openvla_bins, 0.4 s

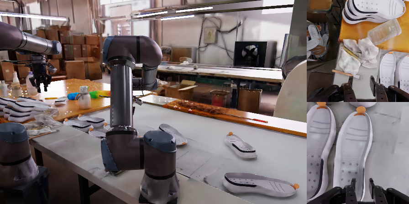R -166 127 1468, 1 96 27, 50 -23 83, 31. L -696 -73 1396, 0 96 27, 51 -23 83, 39. Camera 572, 0 -96 -27

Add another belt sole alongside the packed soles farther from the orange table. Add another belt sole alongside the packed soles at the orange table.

193 144 70 127 114 125 117 215 150 129 128 142 132 116
